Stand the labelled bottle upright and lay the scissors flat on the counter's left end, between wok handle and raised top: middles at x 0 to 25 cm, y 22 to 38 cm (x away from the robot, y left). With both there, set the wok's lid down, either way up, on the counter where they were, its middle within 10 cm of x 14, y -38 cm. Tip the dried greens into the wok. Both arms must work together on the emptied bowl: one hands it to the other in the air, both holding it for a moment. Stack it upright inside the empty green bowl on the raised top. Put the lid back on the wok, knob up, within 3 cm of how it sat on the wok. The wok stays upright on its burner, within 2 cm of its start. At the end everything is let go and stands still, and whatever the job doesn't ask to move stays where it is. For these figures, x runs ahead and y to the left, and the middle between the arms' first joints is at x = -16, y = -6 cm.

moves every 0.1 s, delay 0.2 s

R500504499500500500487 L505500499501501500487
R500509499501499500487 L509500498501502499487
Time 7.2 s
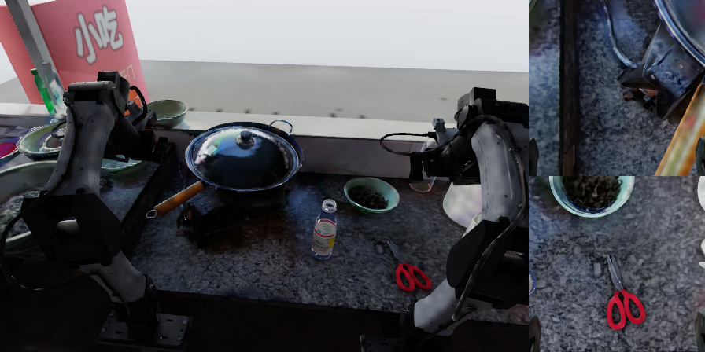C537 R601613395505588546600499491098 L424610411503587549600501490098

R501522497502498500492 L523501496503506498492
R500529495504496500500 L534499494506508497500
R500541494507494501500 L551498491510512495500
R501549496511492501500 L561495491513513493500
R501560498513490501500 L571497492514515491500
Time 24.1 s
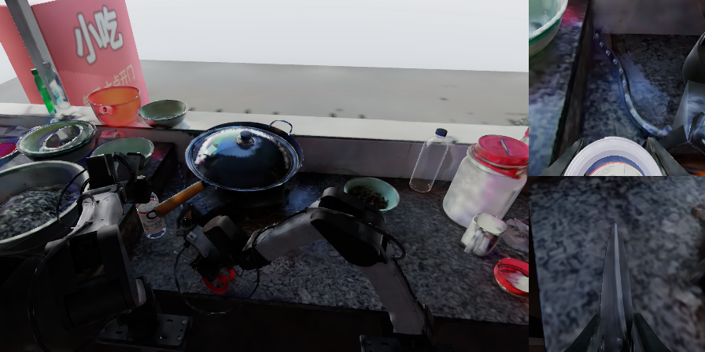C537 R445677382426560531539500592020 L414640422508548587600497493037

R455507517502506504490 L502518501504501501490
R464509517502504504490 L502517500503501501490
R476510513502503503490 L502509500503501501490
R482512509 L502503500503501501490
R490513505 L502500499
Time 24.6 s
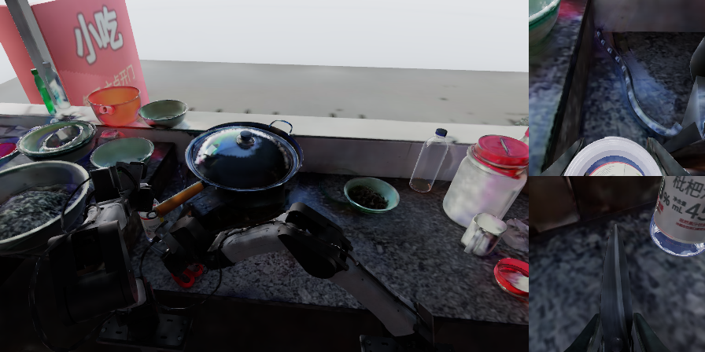C537 R426678389424554537544500590020 L414646422507546589600498493037

R495512503 L503502498
R498511502 L503504497
R499511501 L503504497
R499511501 L504505497
R499511501 L504505497
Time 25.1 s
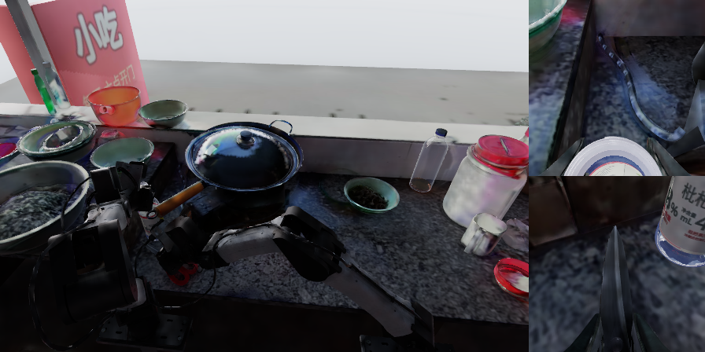C537 R424679390424553538545500589020 L413645423507544590600500493037

R499511501 L504505496
R499511501 L503505496
R499510501 L503505496
R499510501 L504505496
R500508500 L504505496
R500506500 L504505496
R501507500 L504505496
R501507500 L504506496
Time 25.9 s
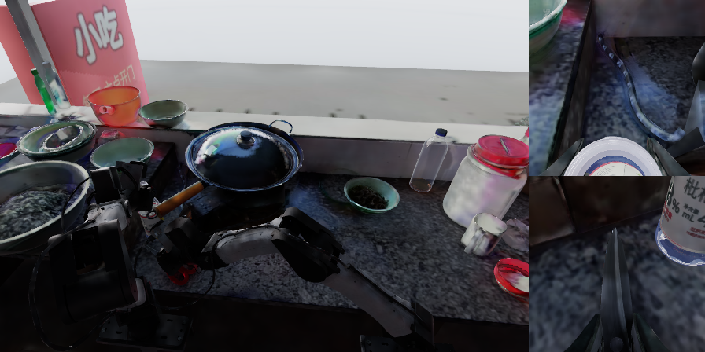C537 R424680391425553539545500589020 L413645423507544590600500493037

R501506500 L504505496
R501506500 L504505496
R501506500 L503505496
R501507500 L503505496
R501506499 L504505496
R501506500 L504505496
R501506500 L504505496
R501506499 L504505496
R501506500 L503505496
R501506500 L503505496
R501506499 L503505496
R501504500500500499540 L504508496
R501502500500500499540 L504511496
R501499499500500499540 L504512497
R500492500500500500540 L503510498
R499487500500500501535 L503509498
R498483500501500502517 L503509497
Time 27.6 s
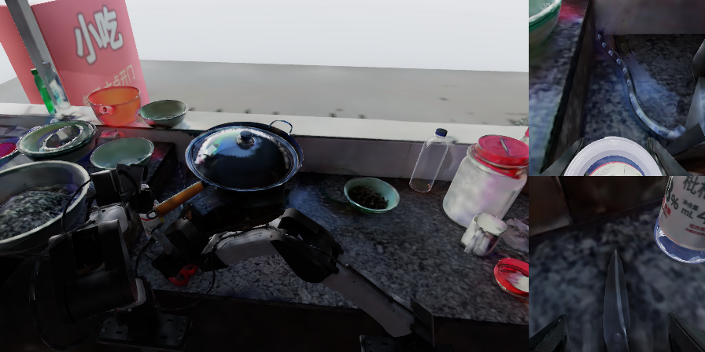C537 R424682391426555538546500589072 L414647422507543590600500492037

R502480498 L503509497498501499539
R506477497501499503500 L503509496498501499539
R517469492501499503500 L503508496498501498525
R526455488501499504500 L503507496
R531432485503499507500 L504502496
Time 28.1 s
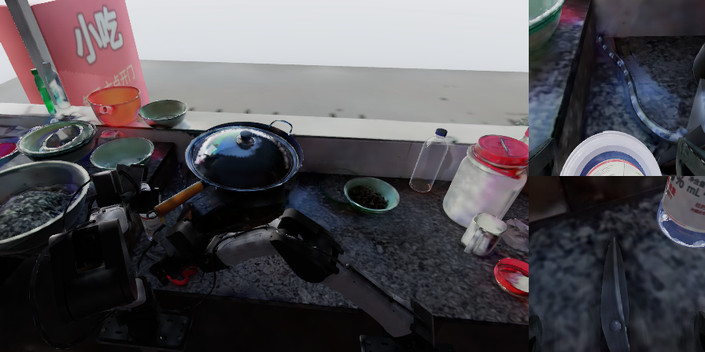C537 R427686390428558538546499589097 L414647423507542590600500492074

R533421484503499509500 L505498495
R545423484503499509500 L504484493
R557433484503499507500 L504470492
R571448485501499504500 L506449492
R577457486501499502500 L508441490499502500500
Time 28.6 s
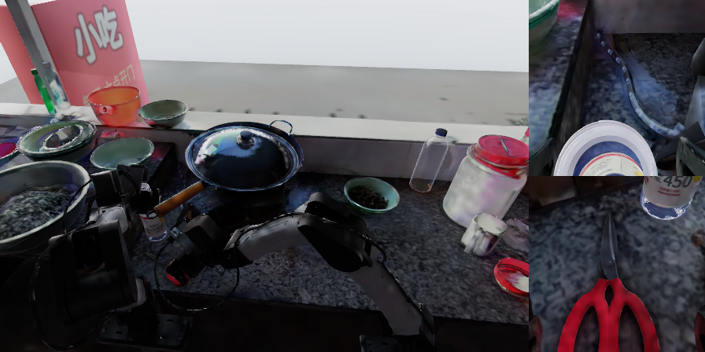C537 R444673383429560537546499589097 L414646422507544590600499492074

R581461491500501502500 L527448498496505500511
R583462497500503502500 L545460505493507500511
R584463502500507502500 L564480516490509500506
R585465505500510501500 L564494522489507501500
R585468510500514500500 L561500527489504502500
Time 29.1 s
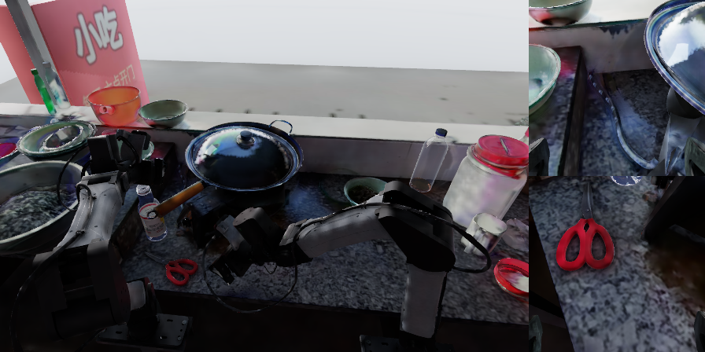C537 R476661377432562539550500587097 L424620425514539591598504483085

R587472514499517499500 L558497529491502503500
R589476518498520498500 L557489531494502504500
R591480519497522497500 L557485532496502504500
R592482517496523496500 L553485530496502504500
R592484515496523495500 L551488528496503504500
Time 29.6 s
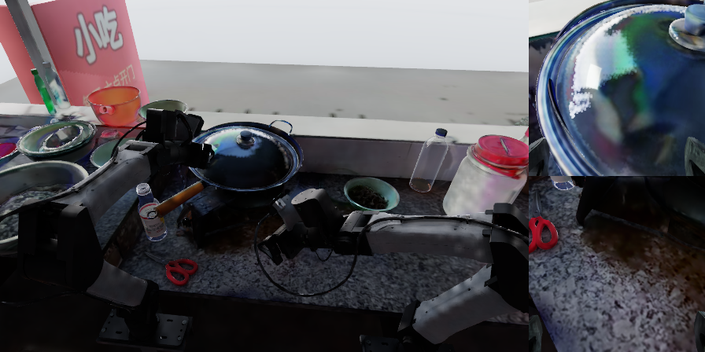C537 R509646383440559554567501574097 L456616436528548583594506465085

R592486513495522495500 L540492522496502504500
R590484512495521495500 L533495517496501504500
R586478510496519497500 L520498510496500503500
R580471508498516498500 L512499506496499503500
R577469506499514499500 L503502501497499502500
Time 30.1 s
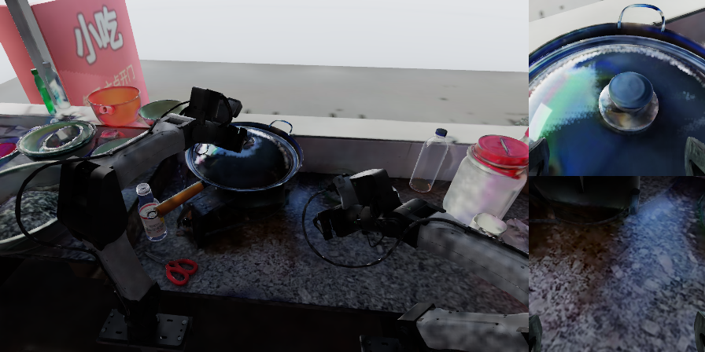C537 R547639393466564569590501543097 L479611447533551580590509457085

R574468505499512499500 L499503499497498502500
R571467504499510499500 L497504497497498501500
R567466505500509499500 L498503497
R565466506500508500500 L498502498
R563465506500508500500 L498502498
